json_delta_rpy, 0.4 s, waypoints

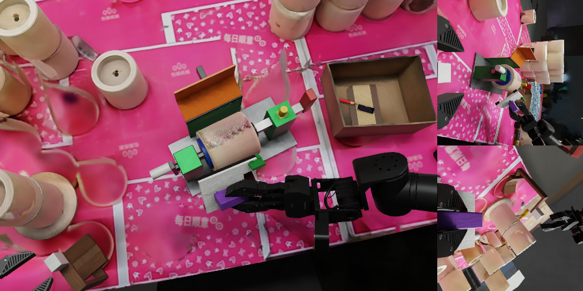R 291 -24 193, 26 94 -23, 64 1 77, 24. L 243 400 242, 43 -85 -31, -89 -45 1, 60. Camera 213 28 1021, 24 -6 -97, -25 -97 0

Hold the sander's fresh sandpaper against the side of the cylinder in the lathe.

{"right": {"position": {"x": 9.2, "y": -15.8, "z": -6.3}, "rotation": {"roll": -1.7, "pitch": -5.8, "yaw": 0.5}, "grip": 0.00}, "left": {"position": {"x": 0.3, "y": 0.0, "z": -0.1}, "rotation": {"roll": 0.0, "pitch": 0.0, "yaw": -0.1}}}
